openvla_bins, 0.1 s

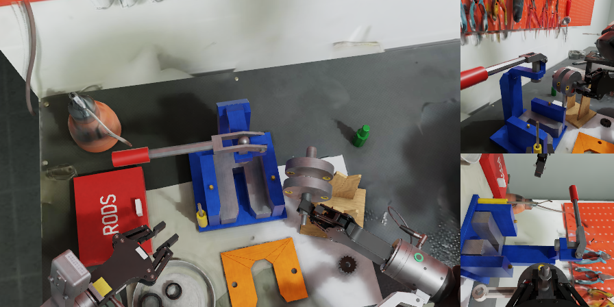R 117 84 792, -84 -50 20, 0 -36 -93, 16. L -100 124 784, 70 -54 47, 69 67 -27, 21. Camera 918, 0 -36 -93

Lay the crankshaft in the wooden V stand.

133 129 127 128 127 128 1 128 128 128 128 128 128 78
